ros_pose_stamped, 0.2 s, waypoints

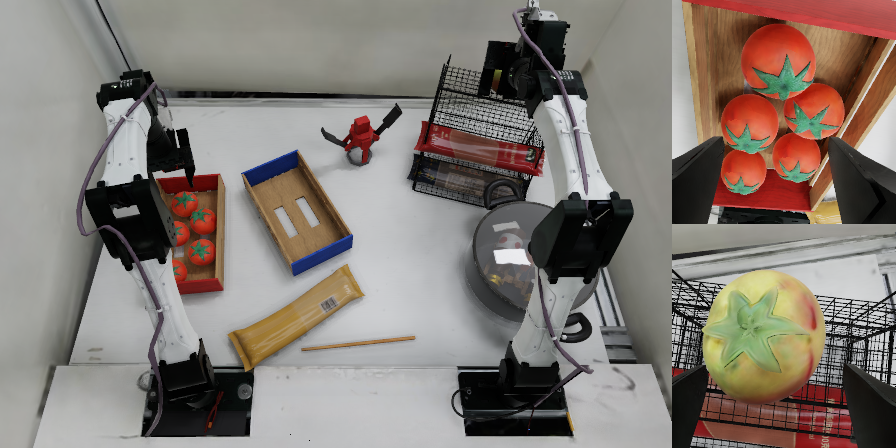R 567 -321 262, 82 -14 -55, -16 -99 1, 87. L 412 396 120, 9 2 -100, 28 -96 1, 69. Camera -155 46 951, 49 -1 -87, 0 -100 1
right_pose: {position: {x: 0.5669, y: -0.3209, z: 0.2625}, orientation: {x: 0.879, y: -0.066, z: 0.471, w: 0.042}}
right_gripper: {position: 0.0871}
left_pose: {position: {x: 0.4124, y: 0.3957, z: 0.1203}, orientation: {x: -0.989, y: -0.143, z: -0.044, w: 0.003}}
left_gripper: {position: 0.0686}

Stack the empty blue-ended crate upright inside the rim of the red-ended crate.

right_pose: {position: {x: 0.5402, y: -0.3148, z: 0.3117}, orientation: {x: 0.861, y: -0.073, z: 0.501, w: 0.039}}
right_gripper: {position: 0.0876}
left_pose: {position: {x: 0.4124, y: 0.3957, z: 0.1205}, orientation: {x: -0.989, y: -0.143, z: -0.045, w: 0.003}}
left_gripper: {position: 0.0678}
